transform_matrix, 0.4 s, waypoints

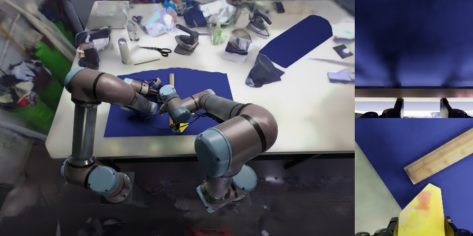R 330 -45 59, -14 -22 -96, 87 -50 -1, 63. L 565 20 30, 0 -87 -49, 100 0 1, 51. Camera -160 -29 1057, 48 1 -88, -1 -100 -2
right matrix: 0.483 0.865 -0.137 0.330 0.835 -0.502 -0.225 -0.045 -0.263 -0.006 -0.965 0.059; gripper: 0.063
left matrix: 0.007 1.000 0.000 0.565 0.491 -0.004 -0.871 0.020 -0.871 0.006 -0.491 0.030; gripper: 0.051

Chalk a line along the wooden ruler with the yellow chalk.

right matrix: 0.482 0.865 -0.138 0.291 0.830 -0.502 -0.243 -0.045 -0.280 0.003 -0.960 0.060; gripper: 0.054
left matrix: 0.001 1.000 -0.001 0.565 0.499 -0.001 -0.867 0.021 -0.867 0.000 -0.499 0.026; gripper: 0.050
